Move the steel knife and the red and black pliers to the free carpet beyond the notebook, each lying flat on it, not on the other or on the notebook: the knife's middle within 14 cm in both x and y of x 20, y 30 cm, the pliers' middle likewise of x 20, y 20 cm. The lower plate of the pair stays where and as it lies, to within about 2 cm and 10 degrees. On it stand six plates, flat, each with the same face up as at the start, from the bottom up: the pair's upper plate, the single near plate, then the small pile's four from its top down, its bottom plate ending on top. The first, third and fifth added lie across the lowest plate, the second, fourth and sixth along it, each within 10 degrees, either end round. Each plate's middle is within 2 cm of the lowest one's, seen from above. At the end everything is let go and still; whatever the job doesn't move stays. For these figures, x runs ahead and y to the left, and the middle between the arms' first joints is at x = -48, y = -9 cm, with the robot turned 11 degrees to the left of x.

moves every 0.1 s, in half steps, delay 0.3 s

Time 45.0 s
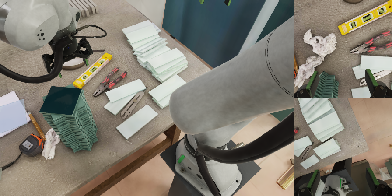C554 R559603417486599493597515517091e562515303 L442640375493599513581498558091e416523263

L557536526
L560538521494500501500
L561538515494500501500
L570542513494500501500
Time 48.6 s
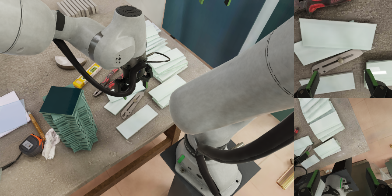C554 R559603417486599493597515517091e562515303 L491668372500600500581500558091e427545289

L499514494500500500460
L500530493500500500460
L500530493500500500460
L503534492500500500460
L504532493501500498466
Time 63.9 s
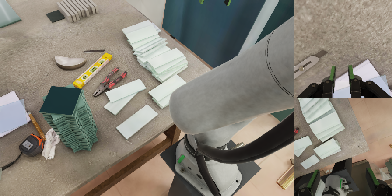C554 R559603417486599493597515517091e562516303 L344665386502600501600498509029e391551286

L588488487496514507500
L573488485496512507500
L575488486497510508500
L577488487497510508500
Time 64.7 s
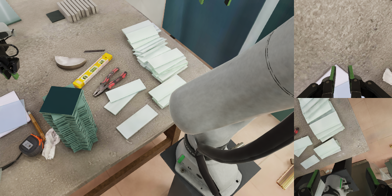C554 R559603417486599493597515517091e562516303 L370665390503600501600497494029e399547287

L585488489497512508500
L568488486497508508500
L571488488497510508500
L574488487497510508500
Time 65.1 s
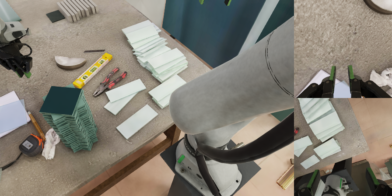C554 R559603417486599493597515517091e562516303 L380664392503600501599497488029e402546287

L582488490497512508500
L567488488497508508500
L570490487497510508500
L571490488497510508500
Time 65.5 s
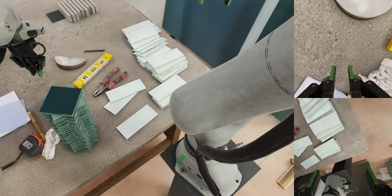C554 R559603417486599493597515517091e562516303 L392664394503600500598497482029e406546288

L581490492497512508500
L564490488497510508500
L567490490497510508500
L570490494497510508500
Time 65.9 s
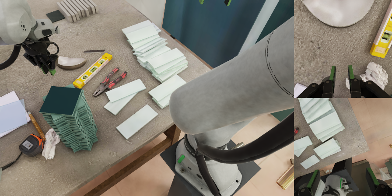C554 R559603417486599493597515517091e562516303 L404664396503600500597497476029e410546289

L578492497497512508500
L560492498497508508500
L566492501497510508500
L568494505497510508500
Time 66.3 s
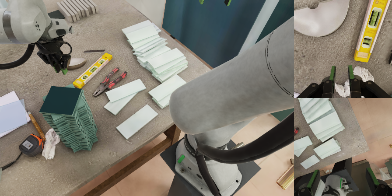C554 R559603417486599493597515517091e562516303 L418663397503600501595497468029e414546290

L577496508497512508500
L562500506497508508500
L565502510497510508500
L568502512497510508500
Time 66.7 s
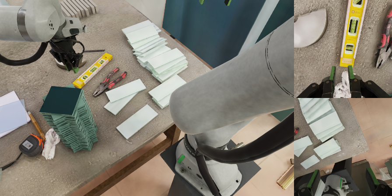C554 R559603417486599493597515517091e562516303 L430662399503600501593498462029e418546290

L579502514497512508500
L562502510497508508500
L562508510497508508500
L556514512497506508500
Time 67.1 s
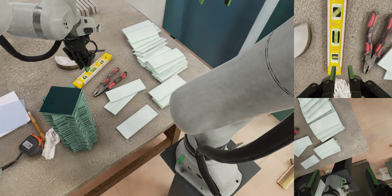C554 R559603417486599493597515517091e562516303 L440662400503600501590498457029e421548292

L555516511497504508500
L540514508497502508500
L533516507499500509500
L525516506500500507500
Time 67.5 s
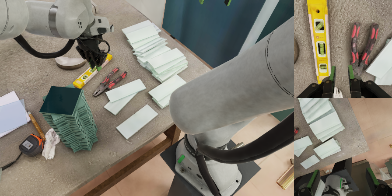C554 R559603417486599493597515517091e562516303 L452663402503600500588498452029e426552294

L520516506500500507500
L515514502500498507500
L514512504500498507500
L512512503500498507500
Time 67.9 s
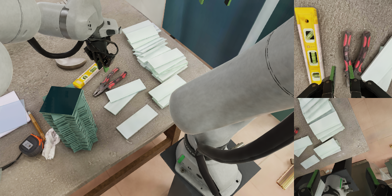C554 R559603417486599493597515517091e562516303 L457666403503600500587498451029e428555296

L512510503500498507500
L511510502500498507500
L511508502500498507500
L508506503500498507500
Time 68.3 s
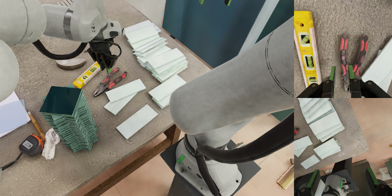C554 R559603417486599493597515517091e562516303 L459668404503600500587497451029e429557297

L506504501500498507500
L502502501500498507500
L500502500499498509500
L498500499499498509500
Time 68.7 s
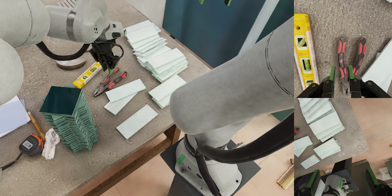C554 R559603417486599493597515517091e562516303 L461669404503600500587497451029e430558297

L499500497499498506500
hold
hold
hold
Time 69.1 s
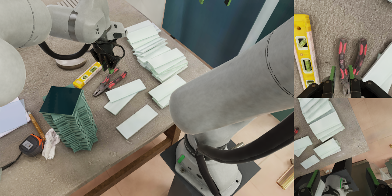C554 R559603417486599493597515517091e562516303 L461669405501600500587500451029e430559298

hold
hold
hold
L500518500
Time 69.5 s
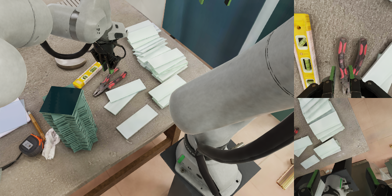C554 R559603417486599493597515517091e562516303 L461670404499600499587500451029e430560298

L500534500500502500500
L499548502
L501554506
L501544510504504498500
L501534510
L501518510
L499510509
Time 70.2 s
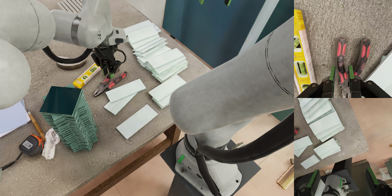C554 R559603417486599493597515517091e562516303 L461677403499600498587500451029e431562299

L499502509
L499500509
L499500509503502499472
L500500507503502499472
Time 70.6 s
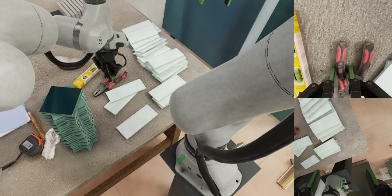C554 R559603417486599493597515517091e562516303 L461679404499600498587500451029e431564300

L499502506503504499473
L500502504503504499484
L500502504503504499484
L500502504503502499484
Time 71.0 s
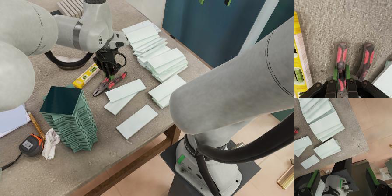C554 R559603417486599493597515517091e562516303 L461679404499600499587500451017e431564300

L500502504
L498502503
hold
hold
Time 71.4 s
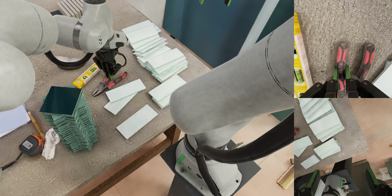C554 R559603417486599493597515517091e562516303 L461679404499600499587500450017e431564300

L499484497
L499466497
L498426496
L494388494
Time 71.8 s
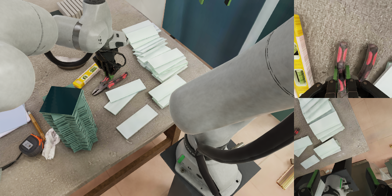C554 R559603417486599493597515517091e562516303 L461679405500600500587500450017e431564300

L467384493497506501490
L437394487494510501490
L416418483494512499490
L405450478492512497490
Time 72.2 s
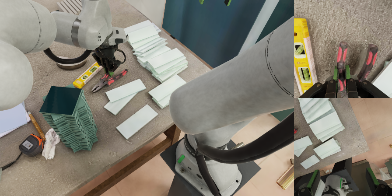C554 R559603417486599493597515517091e562516303 L461674407499600502586502449017e430562299

L404472476492512497490
L411482473492512497490
L440482472493510496490
L442480476493510496490
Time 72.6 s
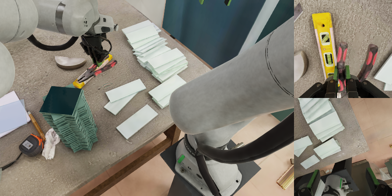C554 R559603417486599493597515517091e562516303 L445664410498600503582504443017e425557297

L438476478495512497490
L427476480496514495490
L442476480496510495490
L436478481496510495490
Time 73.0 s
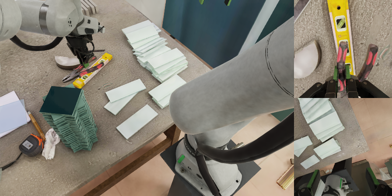C554 R559603417486599493597515517091e562516303 L433666409498600502579503438017e420557297

L435480483496512495490
L428480483496514495490
L444480484496510495490
L440482486496510495490
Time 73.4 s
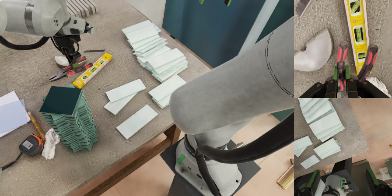C554 R559603417486599493597515517091e562516303 L421666409498600501574503433017e415557297

L438484490496510495490
L429486493496512495490
L444486496496510495490
L439488500496510495490
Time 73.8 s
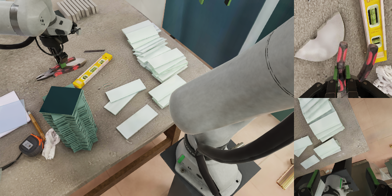C554 R559603417486599493597515517091e562516303 L409666409498600501570503429017e410557296

L435488502496512495490
L425488503496514495490
L440486502496510495490
L435488502496510495490
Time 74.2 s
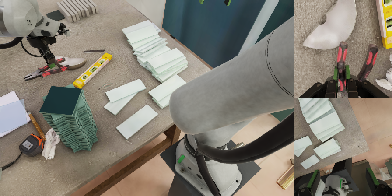C554 R559603417486599493597515517091e562516303 L399666409498600501566503425017e406558296

L432488503496510495490
L424488504496512495490
L440486505496510495490
L443502504496510495490
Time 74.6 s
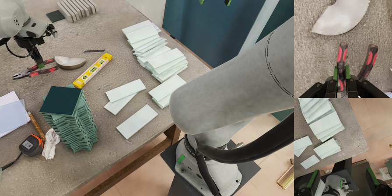C554 R559603417486599493597515517091e562516303 L387667409498600502561503421017e402561296

L450514504496508495490
L455520505496508495490
L469514504498504496490
L479514503
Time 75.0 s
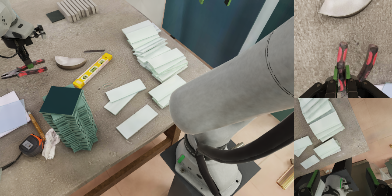C554 R559603417486599493597515517091e562516303 L374669409498600501556502417017e397566297

L489510503
L492508505497502498490
L492504505
L493502503
